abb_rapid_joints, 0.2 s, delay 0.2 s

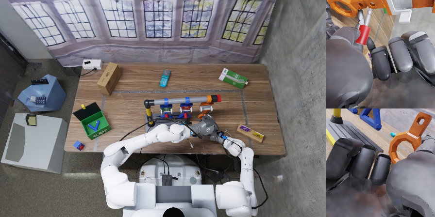R joints -71 -23 15 -96 107 -53 -18, 503 -207 97, 76 55 35, 4 -58 81, 68, tips -62 -120 240, -62 -205 240, -21 -141 139, -5 -146 136, 10 -155 126. L joints 18 25 66 -116 99 -30 -22, 437 -209 181, 76 -15 -63, 2 -97 25, 15, tips -42 151 224, -44 176 225, -19 148 133, 3 148 132, 18 157 122. Camera -38 34 1387, 43 1 -90, -1 -100 -2
T_ROB_R: MoveAbsJ [-71.3,-23.0,14.5,-96.1,107.1,-52.9,-18.1], vmax, fine, tool0;
T_ROB_R: g_MoveTo 68.0;
T_ROB_R: Set_thumb [-62.2,-120.3,240.1];
T_ROB_R: Set_index [-62.1,-204.7,239.8];
T_ROB_R: Set_middle [-21.2,-141.2,138.6];
T_ROB_R: Set_ring [-5.5,-146.1,136.0];
T_ROB_R: Set_little [9.7,-155.4,126.1];
T_ROB_L: MoveAbsJ [17.9,25.0,66.2,-116.4,98.8,-30.1,-22.2], vmax, fine, tool0;
T_ROB_L: g_MoveTo 14.8;
T_ROB_L: Set_thumb [-42.2,151.3,223.9];
T_ROB_L: Set_index [-44.2,176.3,224.8];
T_ROB_L: Set_middle [-19.0,147.8,133.2];
T_ROB_L: Set_ring [2.6,148.2,132.1];
T_ROB_L: Set_little [18.4,156.7,121.6];

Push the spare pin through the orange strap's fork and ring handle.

T_ROB_R: MoveAbsJ [-71.1,-23.0,14.4,-96.0,107.1,-53.0,-17.8], vmax, fine, tool0;
T_ROB_R: g_MoveTo 24.7;
T_ROB_R: Set_thumb [-62.2,-120.2,240.1];
T_ROB_R: Set_index [-62.0,-204.5,239.8];
T_ROB_L: g_MoveTo 0.0;
T_ROB_L: Set_thumb [-42.2,151.2,223.9];
T_ROB_L: Set_index [-44.2,176.2,224.8];
